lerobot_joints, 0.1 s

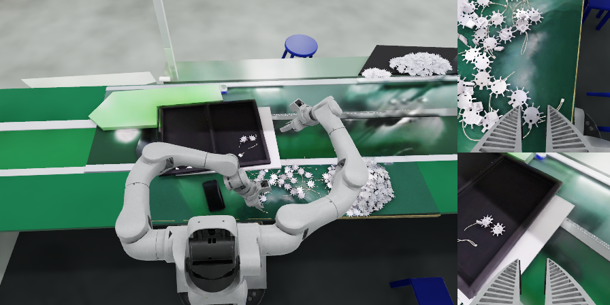R joints 4 -67 -67 -81 37 -55 55, 646 -365 155, 38 32 -87, 65 -76 0, 38. L joints -11 9 97 -110 -116 56 42, 284 -209 38, 7 -37 -93, -98 -18 0, 38. Camera -185 -37 1273, 52 -2 -85, -4 -100 0
{"right_j1.pos": 3.8, "right_j2.pos": -66.6, "right_j3.pos": -67.2, "right_j4.pos": -80.6, "right_j5.pos": 36.6, "right_j6.pos": -54.5, "right_j7.pos": 55.1, "right_grip.pos": 32, "left_j1.pos": -10.7, "left_j2.pos": 8.8, "left_j3.pos": 97.2, "left_j4.pos": -109.5, "left_j5.pos": -116.5, "left_j6.pos": 55.7, "left_j7.pos": 41.5, "left_grip.pos": 32}

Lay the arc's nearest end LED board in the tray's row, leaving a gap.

{"right_j1.pos": 3.8, "right_j2.pos": -66.6, "right_j3.pos": -67.2, "right_j4.pos": -80.6, "right_j5.pos": 36.6, "right_j6.pos": -54.5, "right_j7.pos": 55.1, "right_grip.pos": 33, "left_j1.pos": -10.0, "left_j2.pos": 8.8, "left_j3.pos": 97.7, "left_j4.pos": -109.2, "left_j5.pos": -115.1, "left_j6.pos": 55.4, "left_j7.pos": 40.9, "left_grip.pos": 32}
